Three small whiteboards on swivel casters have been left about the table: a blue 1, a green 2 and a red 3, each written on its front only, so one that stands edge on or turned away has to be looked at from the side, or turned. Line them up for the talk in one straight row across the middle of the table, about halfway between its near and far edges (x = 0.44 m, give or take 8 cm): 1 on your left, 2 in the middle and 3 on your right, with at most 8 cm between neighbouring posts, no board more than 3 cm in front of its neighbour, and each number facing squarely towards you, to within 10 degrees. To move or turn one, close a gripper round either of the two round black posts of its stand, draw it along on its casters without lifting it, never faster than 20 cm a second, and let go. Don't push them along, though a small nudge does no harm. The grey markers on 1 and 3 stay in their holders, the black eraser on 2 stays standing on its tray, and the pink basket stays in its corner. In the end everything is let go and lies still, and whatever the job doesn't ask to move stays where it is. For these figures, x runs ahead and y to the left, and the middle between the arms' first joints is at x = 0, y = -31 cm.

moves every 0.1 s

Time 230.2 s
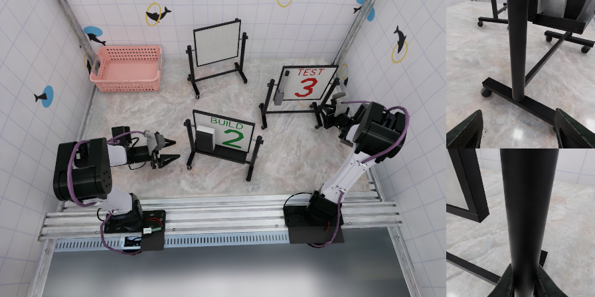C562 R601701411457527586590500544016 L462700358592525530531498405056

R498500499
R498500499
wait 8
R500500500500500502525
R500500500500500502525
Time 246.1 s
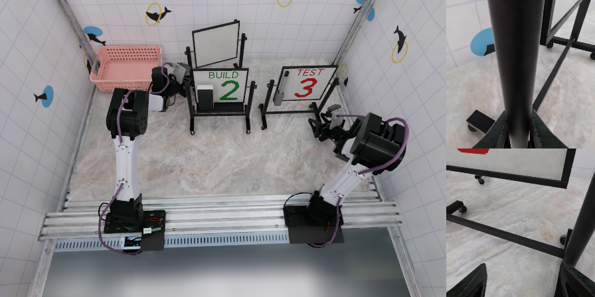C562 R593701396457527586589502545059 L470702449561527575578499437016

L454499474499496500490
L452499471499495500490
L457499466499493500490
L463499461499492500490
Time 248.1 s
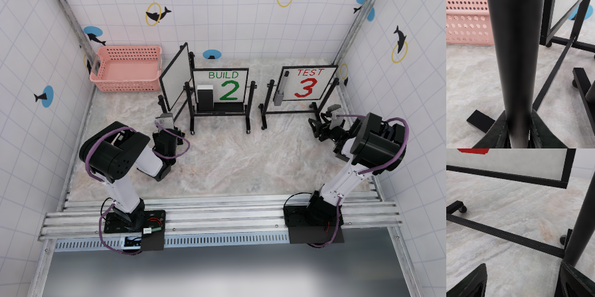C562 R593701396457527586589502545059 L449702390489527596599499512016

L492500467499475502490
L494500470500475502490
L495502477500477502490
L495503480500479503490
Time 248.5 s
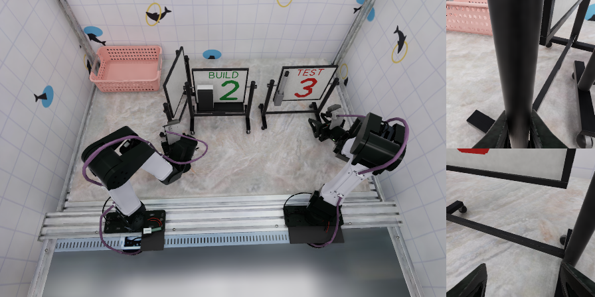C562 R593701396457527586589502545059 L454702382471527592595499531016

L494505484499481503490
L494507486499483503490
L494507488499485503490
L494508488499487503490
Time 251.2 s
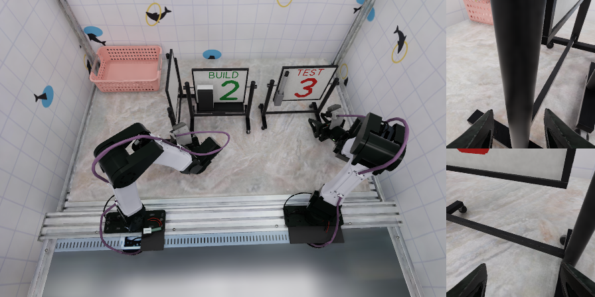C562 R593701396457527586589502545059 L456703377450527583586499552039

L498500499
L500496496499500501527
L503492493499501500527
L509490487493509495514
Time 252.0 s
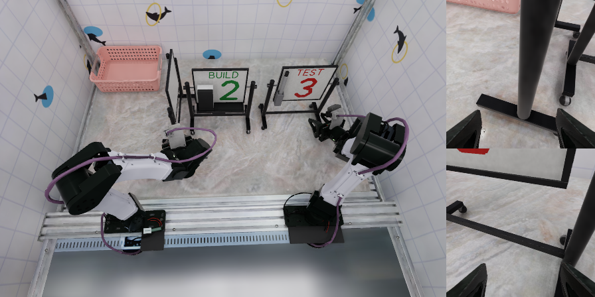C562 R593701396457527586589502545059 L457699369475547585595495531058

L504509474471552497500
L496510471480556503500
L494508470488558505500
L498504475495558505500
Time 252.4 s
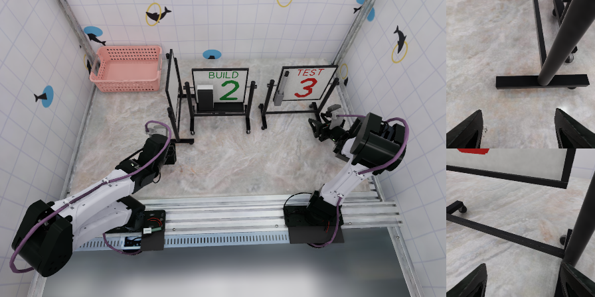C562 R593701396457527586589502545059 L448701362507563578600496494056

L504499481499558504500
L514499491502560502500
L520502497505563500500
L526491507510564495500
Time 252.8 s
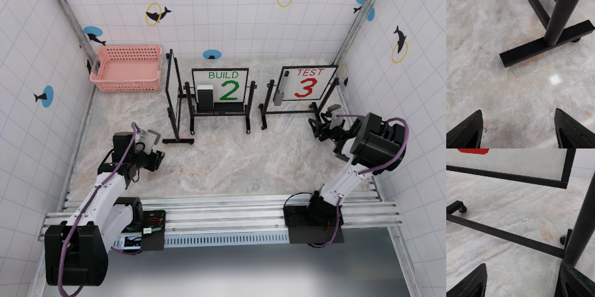C562 R593701396457527586589502545059 L442706359529571565592497462056

L527474518517564490500
L524460526526559483500
L519460526530554478500
L516468518528546473500
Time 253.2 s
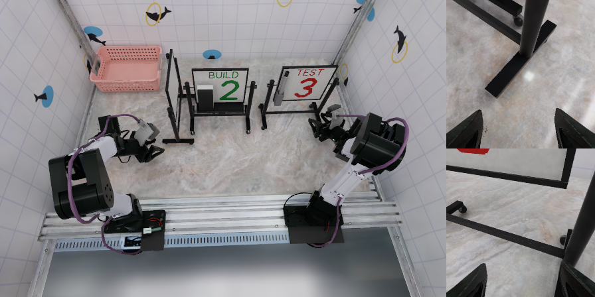C562 R593701396457527586589502545059 L443707366566563540558492419056

L514474514525539470500
L514476510522529469500
L513475509519521470500
L511473506515513474500
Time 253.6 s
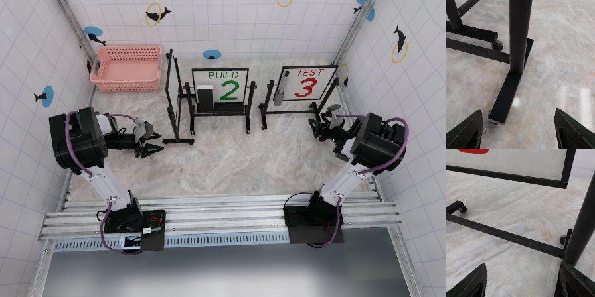C562 R593701396457527586589502545059 L445707369587543523528494404056

L509472506512507478500
L506473505509502483500
L504475505506499486500
L502479506504497488500
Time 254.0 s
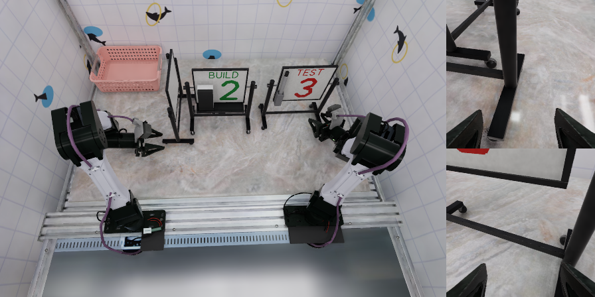C562 R593701396457527586589502545059 L447705369592535519521498402056

L501481507503496489500
L501483508502496489500
L501483508502496490500
L501485508502496491500
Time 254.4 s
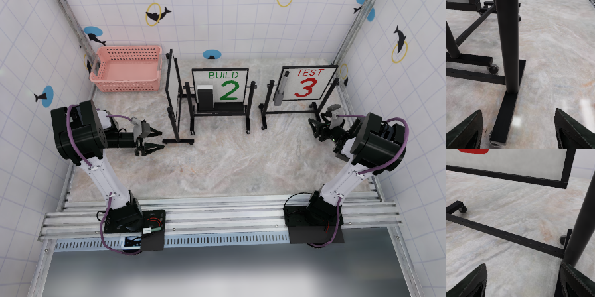C562 R593701396457527586589502545059 L447703369593532520521498402056

L501488506502497493500
L501491504501498494500
L500494503501498496500
L500498501
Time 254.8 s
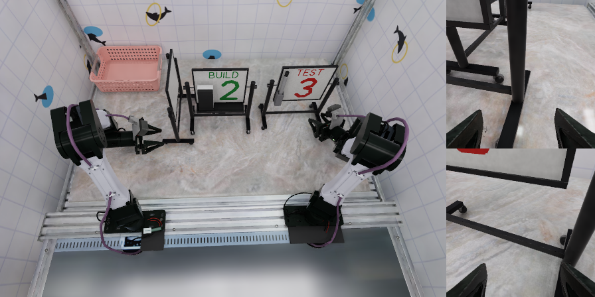C562 R593701396457527586589502545059 L447700371594525523524499403056

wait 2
L501502499
L500502499
L501502499
L501502499
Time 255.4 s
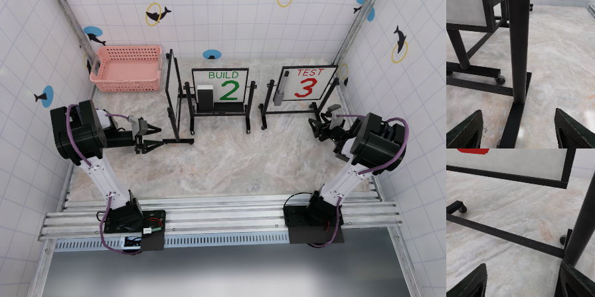C562 R593701396457527586589502545059 L447700371594525524525499403056

L500502499
hold
hold
hold
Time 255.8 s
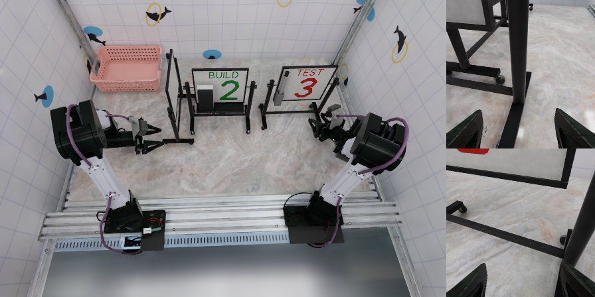C562 R593701396457527586589502545059 L447700371594525524525499403056

L505499500
L510497501
L519496504
L527493508
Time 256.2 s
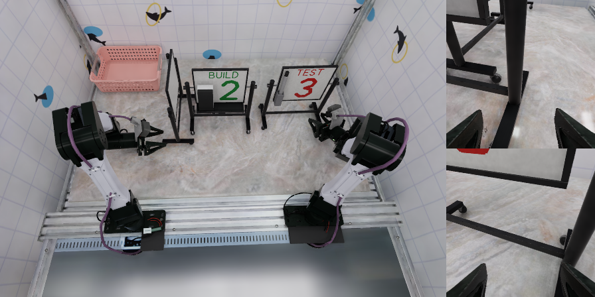C562 R593701396457527586589502545059 L450702370594526523525495403056

L532493511504501501500
L532494516504500500500
L525495518504499499491
L519494518505498499491
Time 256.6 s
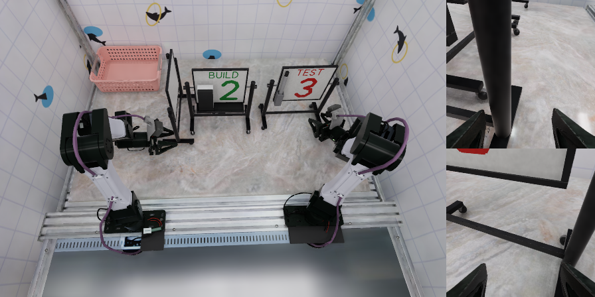C562 R593701396457527586589502545059 L460703371594527521523493403050

L510492517506498500495
L506490514507499500500
L503489511507500501500
L503491508507500501500
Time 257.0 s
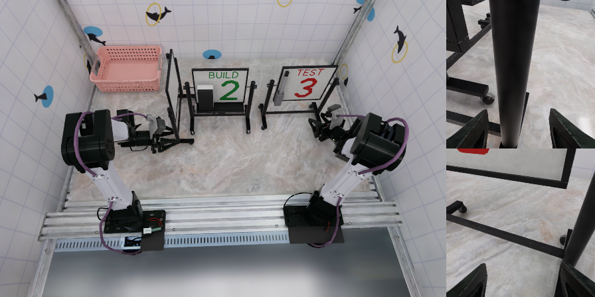C562 R593701396457527586589502545059 L461703373594526523525492404048

L503491506506501501500
L503491505506501501500
L502493504505501501500
L501495504504500501500
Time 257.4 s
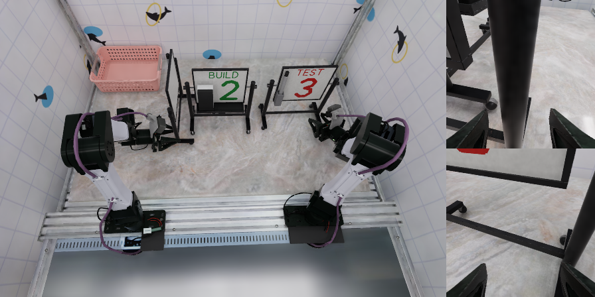C562 R593701396457527586589502545059 L461701374594525523525496403048

L500498503
L500499502
hold
hold
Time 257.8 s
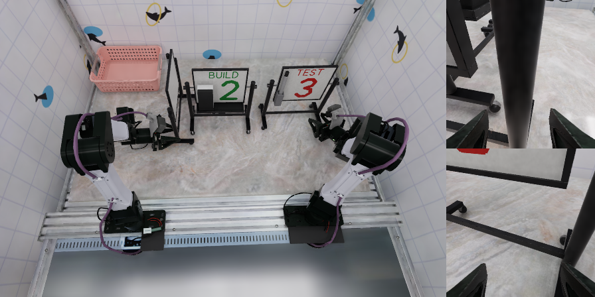C562 R593701396457527586589502545059 L461700375594525524525498403048

hold
L500501500500500501460
L500501500500500501460
L500501500500500500473
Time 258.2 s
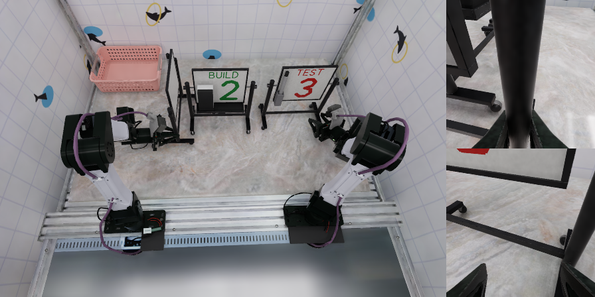C562 R593701396457527586589502545059 L461701375594526524525498403016

L500500499500500500485
L500500499499500500485
L500500499499500500485
L499502498
L498504498500499500490
L495501496500496500490
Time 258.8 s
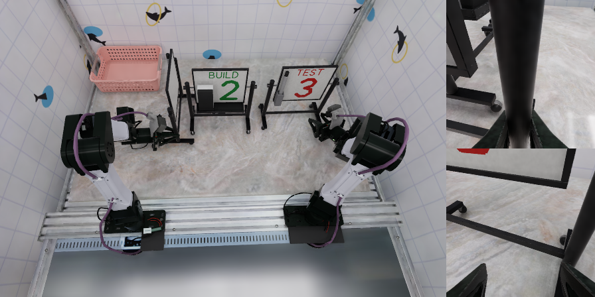C562 R593701396457527586589502545059 L461701375594526524525499403016

L493498494499493500490
L489499493499489500490
L484499496499486499490
L479499501499483499490
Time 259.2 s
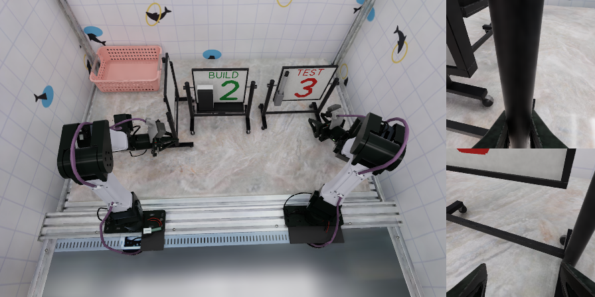C562 R593701396457527586589502545059 L460701370592526531532499405016

L476499505499481500490
L476499508499480500490
L477499510499480499490
L477500514499479499490
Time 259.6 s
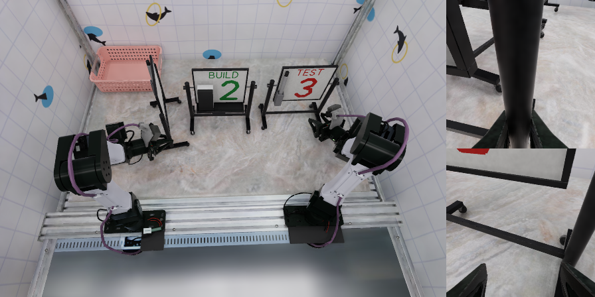C562 R593701396457527586589502545059 L455701370585526545547499412016

L477502517499478499490
L478504519499475500490
L480507520499473500490
L483508524498471500490
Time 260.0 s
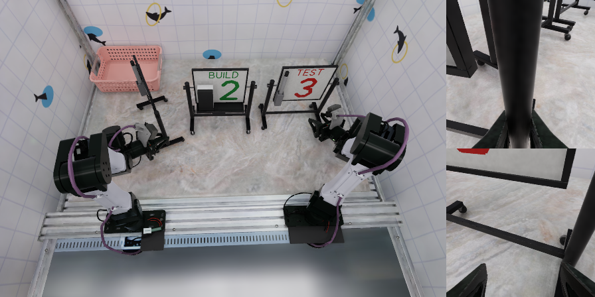C562 R593701396457527586589502545059 L451700373575525561564499423016

L485509527498469500490
L489509528498469500490
L489509527498469500490
L489510527498469500490
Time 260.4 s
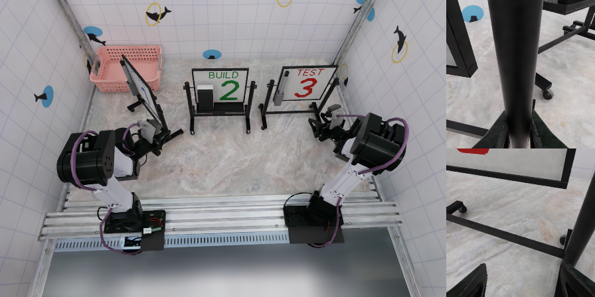C562 R593701396457527586589502545059 L451700381560524576579499439016

L489510526498469500490
L489510526497470500490
L488511526497470501490
L488511527497470501490
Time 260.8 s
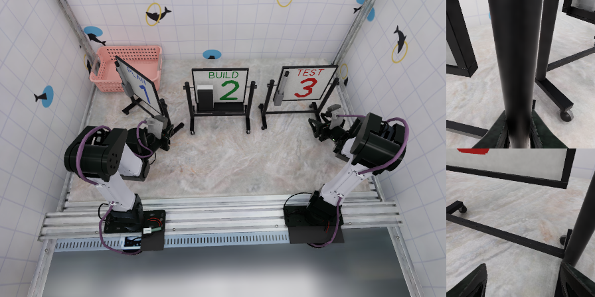C562 R593701396457527586589502545059 L453700386545524586589499454016

L488511529497469501490
L487511529497467501490
L486512528497467501490
L486512527496466501490
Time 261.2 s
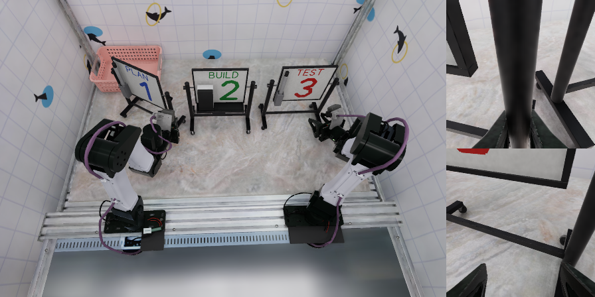C562 R593701396457527586589502545059 L456700395523524594597499477016

L486512525496465501490
L486512522496465501490
L486513520497465501490
L485510515497468501490
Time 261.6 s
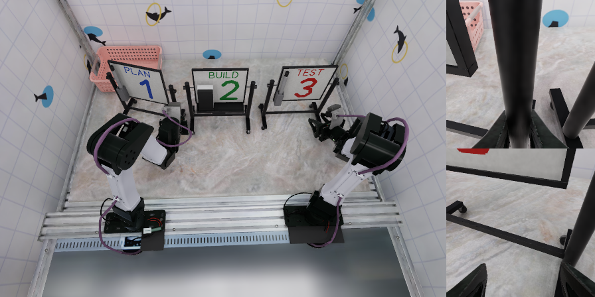C562 R593701396457527586589502545059 L457700403498525597600499502016

L484507512497471501490
L484506507497476501490
L484505505498480501490
L486506503499486501490
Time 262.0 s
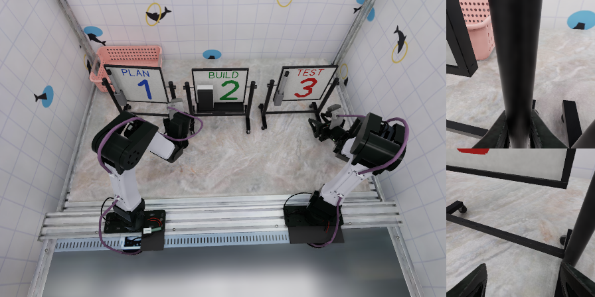C562 R593701396457527586589502545059 L456700405483527595598500518016

L488506502500489501490
L491506502500492501490
L493506503500494501490
L494506503500495501490
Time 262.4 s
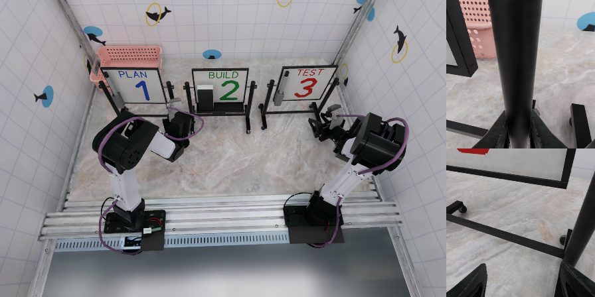C562 R593701396457527586589502545059 L454700405477527593597500524016

L496506502500496501490
L497505500
L498505499
L499505499
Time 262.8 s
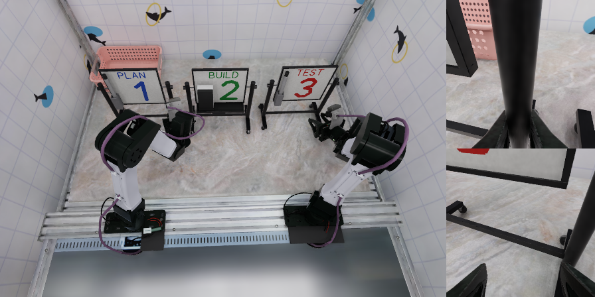C562 R593701396457527586589502545059 L453700406473526593596499528016

L500505499
L500505499
L500504499
L500504499
L501504499
L501504499
L501504499
L500504499
L500504498
L500504498
L500504498
L500504498
L500503499
L500503499
L500503499
L500502499
L500502499499501500525
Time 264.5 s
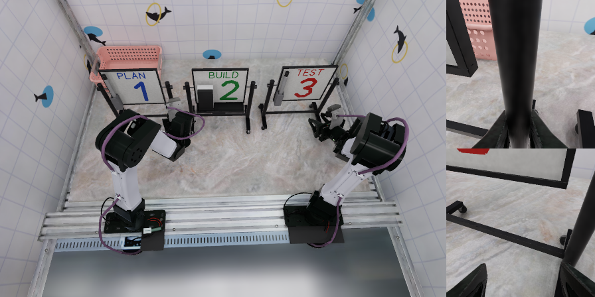C562 R593701396457527586589502545059 L453701406473526593596500528017

L500502499499501500525
L500500499500500500520
L500487504505499498500
L501481506507498496500
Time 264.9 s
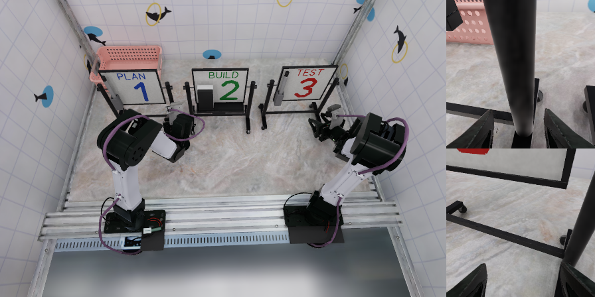C562 R593701396457527586589502545059 L452706404474532591597505526039

L501481506507498496500
L503473502507498496515
L504465497507499497515
L507462483507499497508
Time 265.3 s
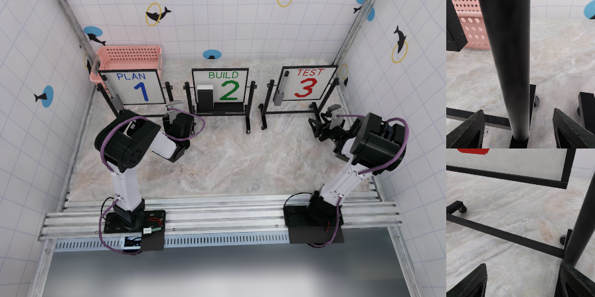C562 R593701396457527586589502545059 L454702403475529592597502525054

L508466470505498498500
L505482458501497500500
L502495455499496501500
L496503463498495501500
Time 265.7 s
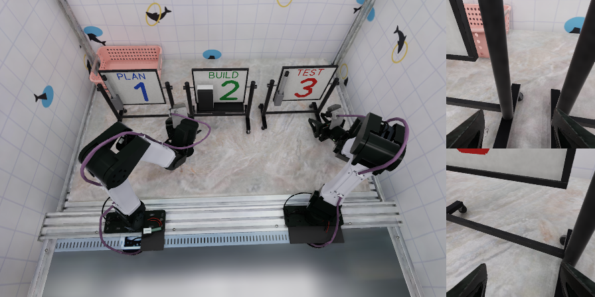C562 R593701396457527586589502545059 L460694394479526594598500522054

L493507473499494501500
L490505485499494501500
L490502491500494501500
L491500494500495500500
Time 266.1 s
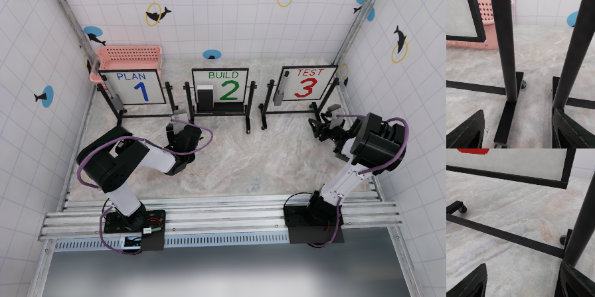C562 R593701396457527586589502545059 L460696389477527593597501524054

L493499495500496500500
L493500495500497500500
L494499496500497501500
L495499496
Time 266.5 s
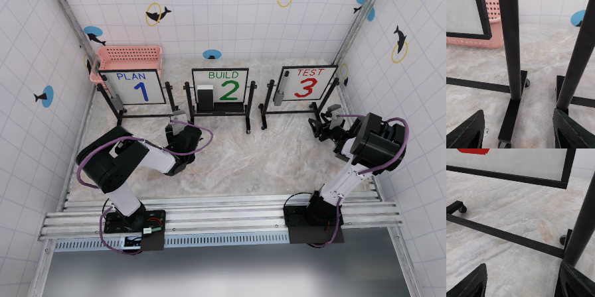C562 R593701396457527586589502545059 L459696388475527593597501525054

L497498498
L498499498
hold
hold
